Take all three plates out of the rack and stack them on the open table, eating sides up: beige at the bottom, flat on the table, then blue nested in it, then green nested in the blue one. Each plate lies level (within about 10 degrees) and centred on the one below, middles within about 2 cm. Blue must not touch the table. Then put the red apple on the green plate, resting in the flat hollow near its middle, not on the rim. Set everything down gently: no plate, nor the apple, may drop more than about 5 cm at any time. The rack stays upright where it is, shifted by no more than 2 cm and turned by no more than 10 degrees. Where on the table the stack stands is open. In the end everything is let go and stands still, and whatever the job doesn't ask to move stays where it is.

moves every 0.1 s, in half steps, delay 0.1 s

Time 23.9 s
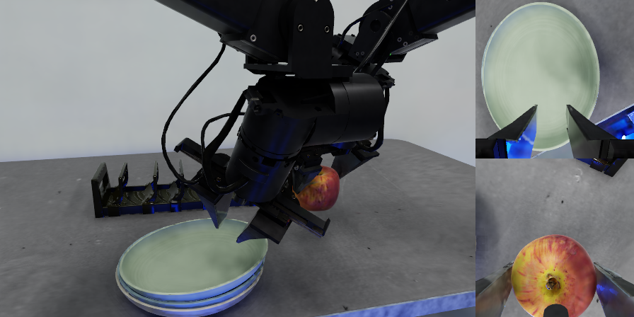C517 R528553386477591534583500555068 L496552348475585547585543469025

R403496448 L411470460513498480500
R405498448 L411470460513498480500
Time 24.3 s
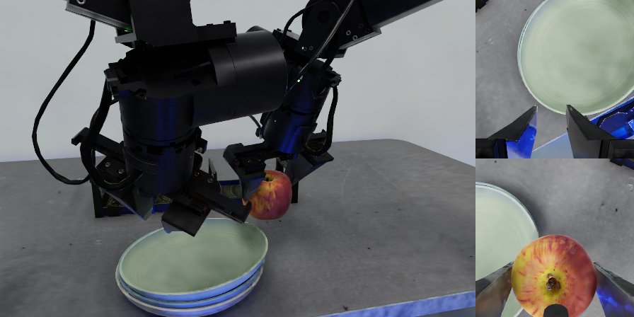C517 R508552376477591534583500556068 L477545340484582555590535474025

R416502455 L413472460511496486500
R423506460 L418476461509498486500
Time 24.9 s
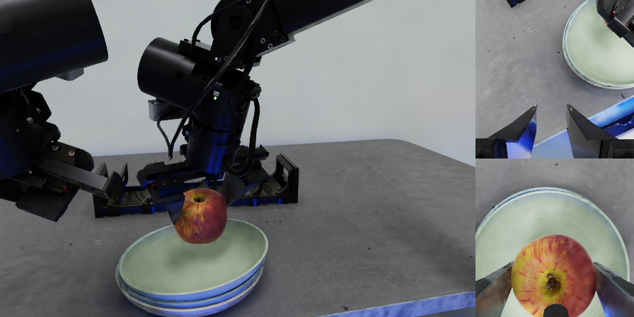C517 R487555364478592534584500555068 L455536331493577563595525480025

R492544500 L493500494
R497532503 L499504496
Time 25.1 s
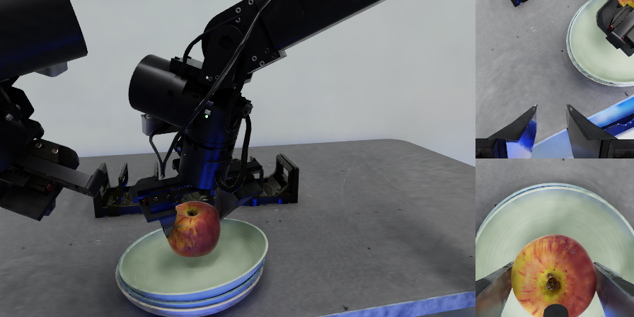C517 R485560363478592534584500554068 L454536330493577564595525480025

R499516504 L503504497
R501510504 L504504499
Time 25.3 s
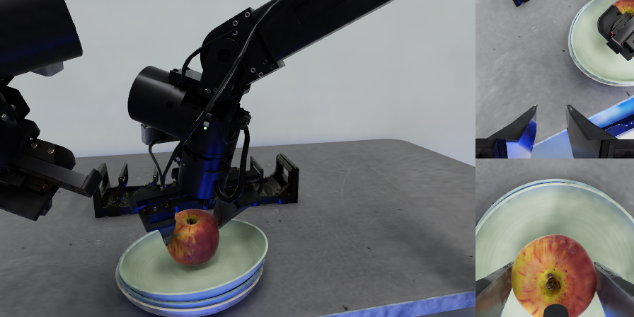C517 R485562363478592534584500554068 L453536330493577564595525480025

R503508503 L504504499
R503508503 L507504497
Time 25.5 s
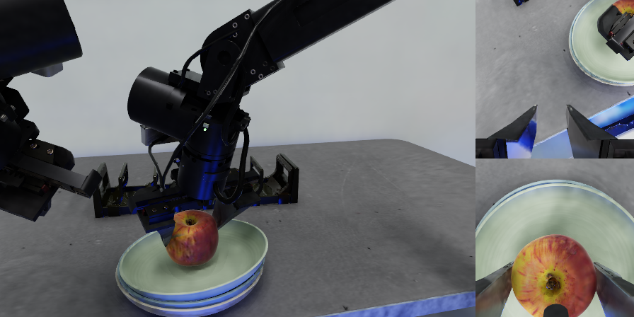C517 R485562363478591534584500554068 L453536330493577564595525480025

R503508503 L505504497
R503506503 L504502499
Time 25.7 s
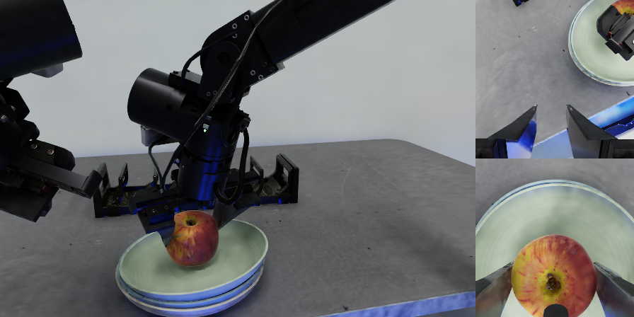C517 R485562364478591534584500554068 L453536330493577564595525480025

R502504502
hold
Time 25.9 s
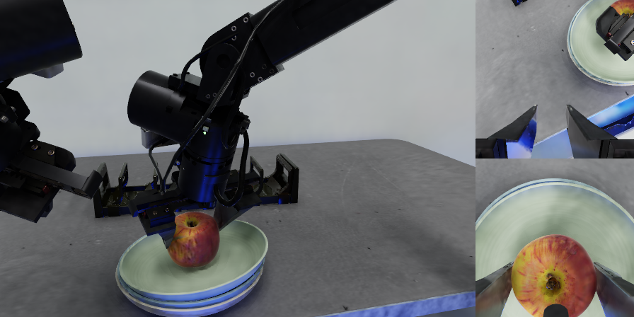C517 R485563364479591535584499554068 L453536330494577564595524480025

hold
hold
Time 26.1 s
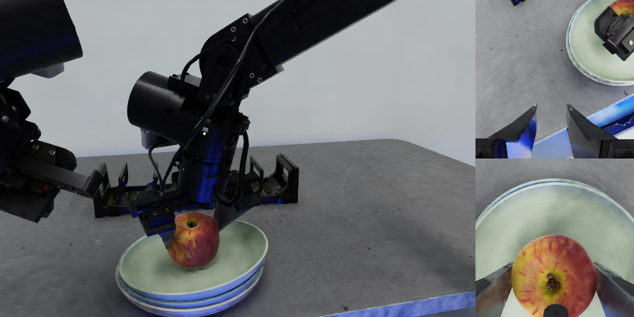C517 R485563364479591535584499554068 L454536330494577564595524480025

hold
R502504498
R503510497
R503512497
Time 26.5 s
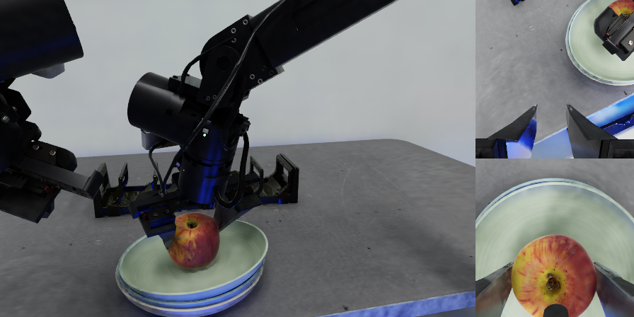C517 R485563364479591535584499554068 L454536330494577563595524480025

R506516493
R506514493496500499521
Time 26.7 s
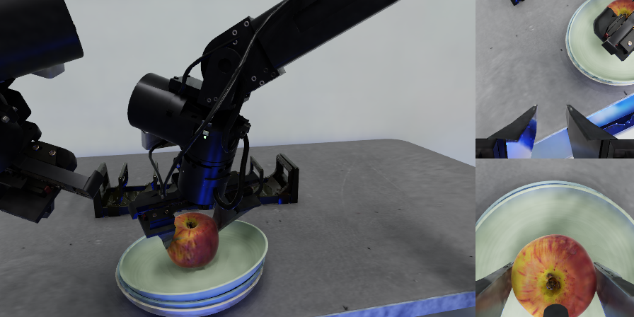C517 R485563364478590537584499554068 L454536330494577563595524480025

R506514491495498497521
R506512491495498497514
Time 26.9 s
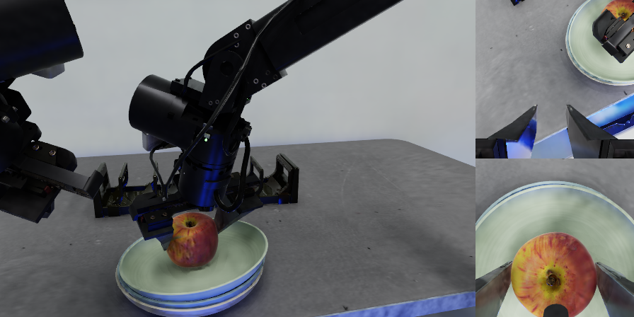C517 R485564364478590537584499554080 L454536330494577563595524480025

R501504494
R501502494
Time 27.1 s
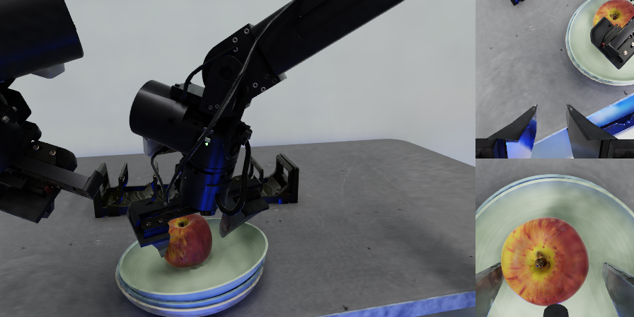C517 R486565364479591536584498554087 L454536330494577563595524480025

R501500496
hold
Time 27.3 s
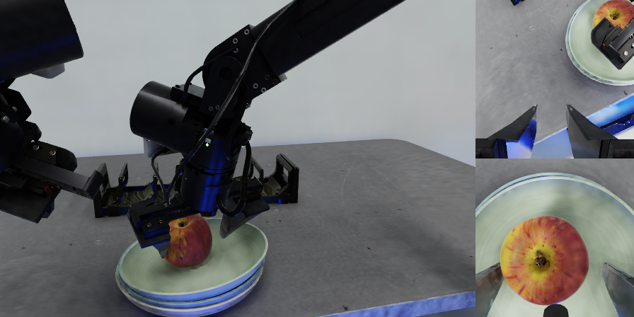C517 R486565363479591535584499554087 L454536330494577563595524480025

hold
hold
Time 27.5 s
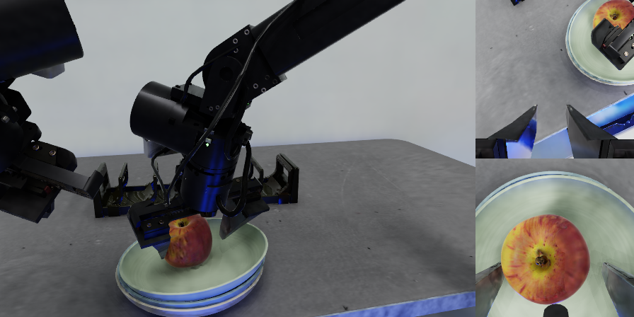C517 R486565363479591535584499554087 L454536330494577563595524480025

R503488495
R504478491
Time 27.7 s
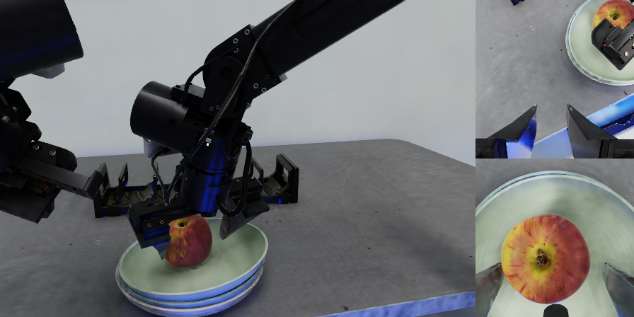C517 R486565363479591535584499554087 L454536330494577563595524480025

R510450482
R516428475
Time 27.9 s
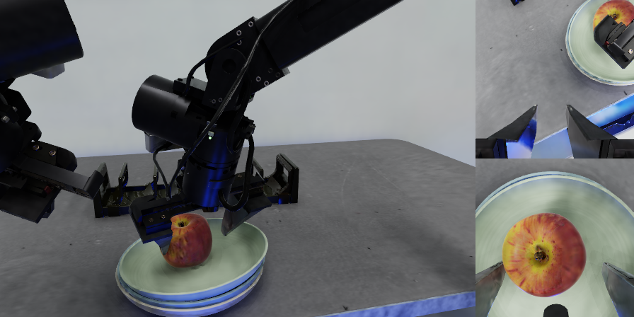C517 R487563362479591534584499554087 L454536330494577563595524480025

R518408475
R519404480
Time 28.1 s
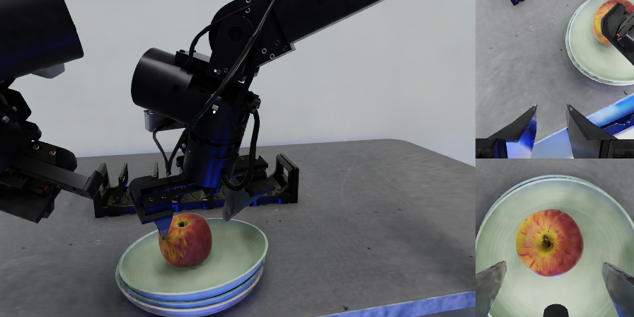C517 R487554360477591534584500555087 L454536330494577563595524480025

R517418487
R516432491
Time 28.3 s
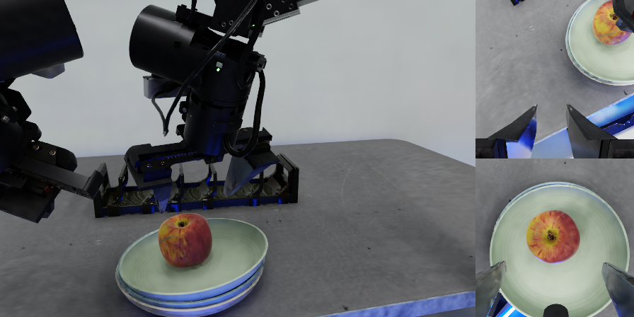C517 R488545358477591534584501555087 L454536330494577563595524480025

R513458495
R511472498
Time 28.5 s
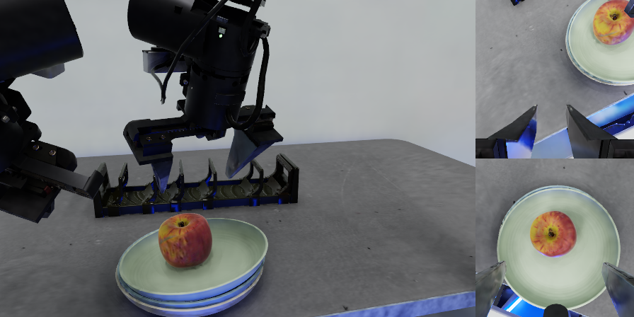C517 R489539357477591534584501555087 L454536330494577563595524480025

R508488502
R503494503
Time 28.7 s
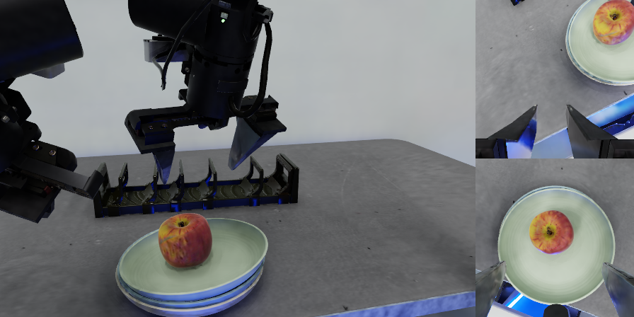C517 R489537357478592534584500554087 L454536330494577563595524480025

hold
hold
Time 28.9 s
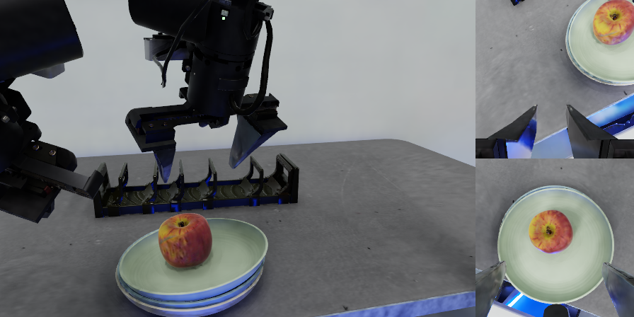C517 R490537356478592534584500554087 L454536330494577563595524480025

hold
hold
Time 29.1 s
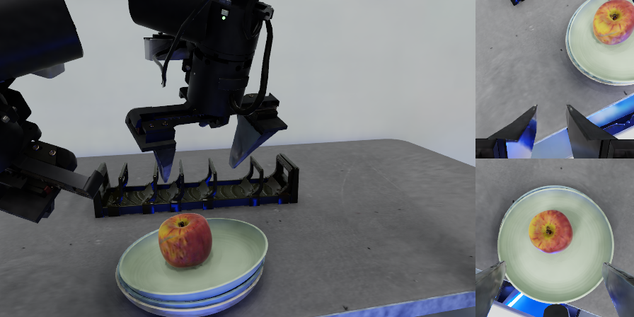C517 R490537357478592534584500554087 L454536330494577563595524480025

hold
hold
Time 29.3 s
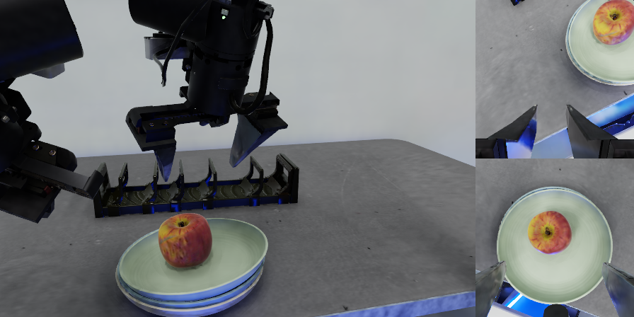C517 R490536357478591534584499554087 L454536330494577563595524480025

hold
hold
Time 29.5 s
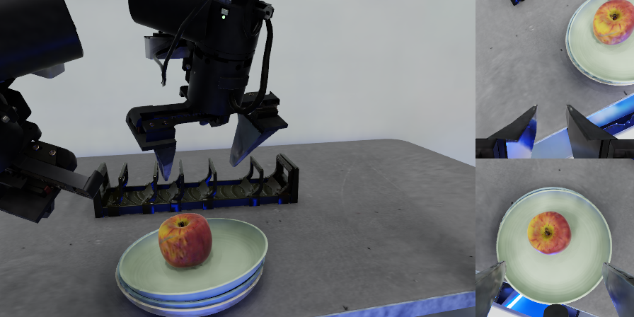C517 R490536357479591535584499554087 L454536330494577563595524480025

hold
hold
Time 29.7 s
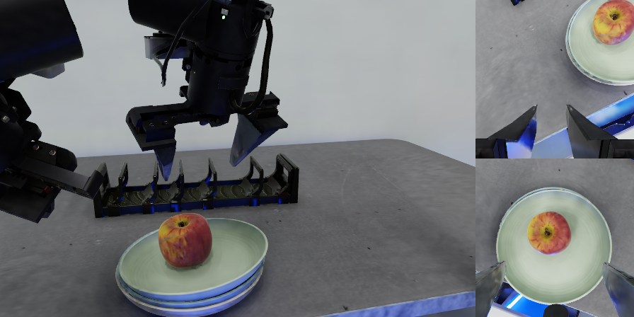C517 R490536357479591535584499554087 L454536330494577563595524480025

hold
hold
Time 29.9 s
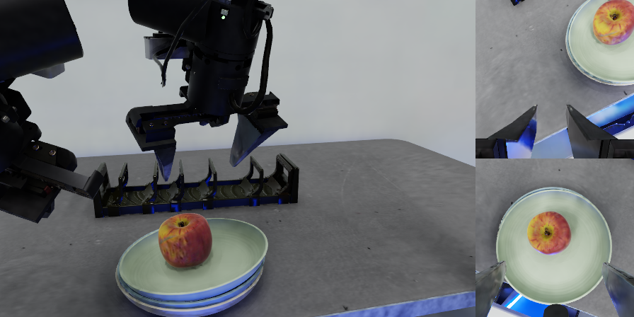C517 R490536357479591535584499554087 L454536330494577563595524480025

hold
hold
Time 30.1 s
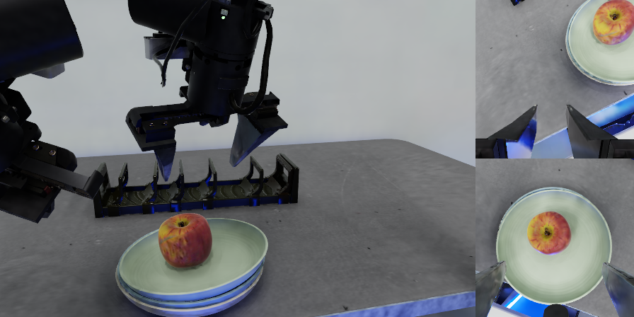C517 R490536357479591535584499554087 L454536330494577563595524480025

hold
hold
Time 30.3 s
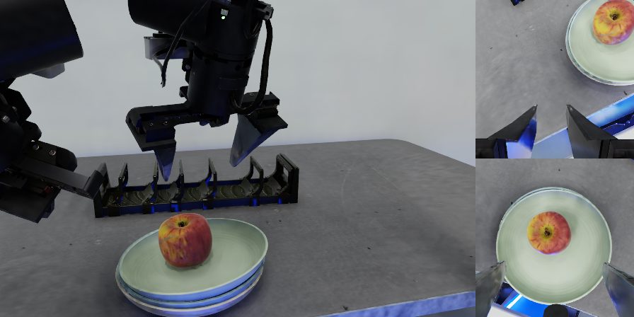C517 R490536357479591535584499554087 L454536330494577563595524480025

hold
hold
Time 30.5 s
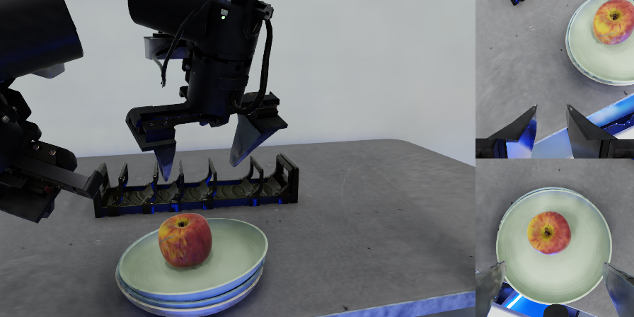C517 R490536357479591535584499554087 L454536330494577563595524480025

done
